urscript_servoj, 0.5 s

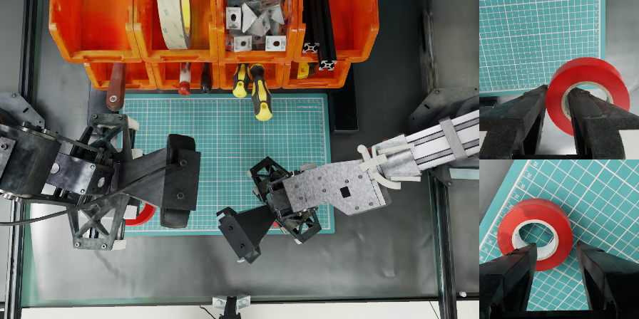R joints 17 18 18 2 51 -18, -128 -89 43, -5 4 -100, 82 57 -2, 32. L joints -19 -4 11 2 78 -16, -110 130 226, -2 -10 -99, -100 7 1, 14. Camera -146 -6 678, 16 -2 -99, -2 -100 2
servoj([0.3029, 0.3075, 0.3131, 0.0404, 0.8870, -0.3150]) # right
rq_move(112) # right
servoj([-0.3254, -0.0708, 0.1834, 0.0275, 1.3570, -0.2747]) # left
rq_move(192) # left

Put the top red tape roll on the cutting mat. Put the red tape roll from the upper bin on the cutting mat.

servoj([0.2803, -0.1944, 0.7985, 0.0131, 0.8846, -0.0667]) # right
rq_move(110) # right
servoj([-0.2133, 0.1294, 0.4851, 0.0275, 0.8683, -0.1122]) # left
rq_move(255) # left
